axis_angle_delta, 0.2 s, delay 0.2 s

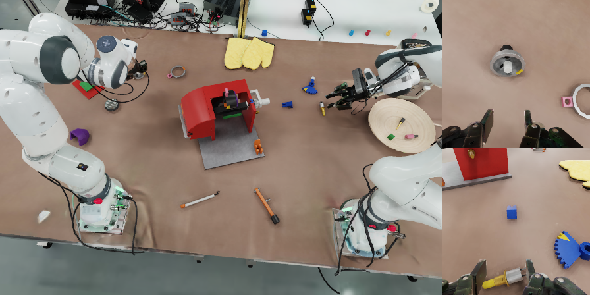R 525 -430 64, -1 78 -62, 100 1 0, 50. L 559 484 106, 39 0 -92, 51 -83 21, 40. Camera -283 28 1110, 44 3 -90, 9 -100 1

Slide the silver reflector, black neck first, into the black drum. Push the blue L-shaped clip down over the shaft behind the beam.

right position: 0.2 0.1 -0.1; rotation: 0.87 0.44 0.21 0.4; gripper: 5.1
left position: -0.1 0.2 -1.6; rotation: -0.15 -0.13 0.98 5.8; gripper: 4.0
